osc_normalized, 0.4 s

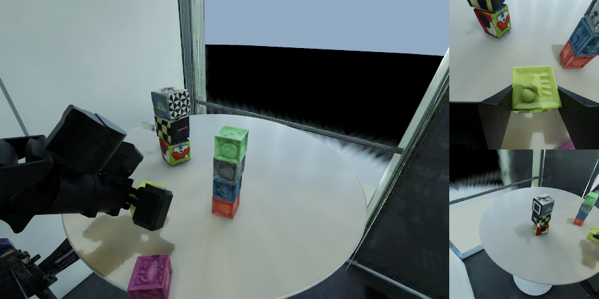R 403 -53 100, 73 14 -67, 19 -98 0, 45. Camera 229 -350 388, 73 47 -49, 55 -83 3

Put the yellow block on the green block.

[0.120, -0.099, 0.656, 0.005, 0.000, -0.317, 0.17]
